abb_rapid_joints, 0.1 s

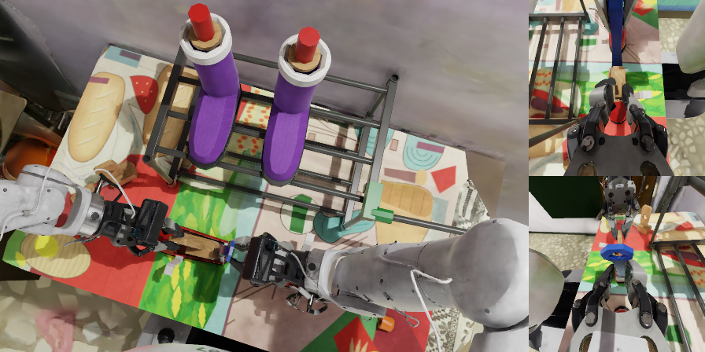R joints -167 89 103 -103 -2 2 -57, 239 65 157, -8 95 -30, 100 6 -8, 18. L joints 1 -18 47 -110 59 -21 22, 231 176 136, 4 -82 -57, -100 -5 1, 11. Camera 221 -5 960, 21 7 -98, 30 -95 0
T_ROB_R: MoveAbsJ [-166.6,88.6,102.7,-102.9,-2.2,2.3,-56.7], vmax, fine, tool0;
T_ROB_R: g_MoveTo 18.1;
T_ROB_L: MoveAbsJ [0.7,-17.8,47.2,-109.7,58.5,-21.0,21.9], vmax, fine, tool0;
T_ROB_L: g_MoveTo 10.7;

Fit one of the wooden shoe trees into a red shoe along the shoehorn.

T_ROB_R: MoveAbsJ [-159.9,93.0,104.9,-108.2,4.5,2.5,-49.2], vmax, fine, tool0;
T_ROB_R: g_MoveTo 0.0;
T_ROB_L: MoveAbsJ [1.7,-18.1,43.2,-114.1,55.4,-20.5,9.4], vmax, fine, tool0;
T_ROB_L: g_MoveTo 0.0;
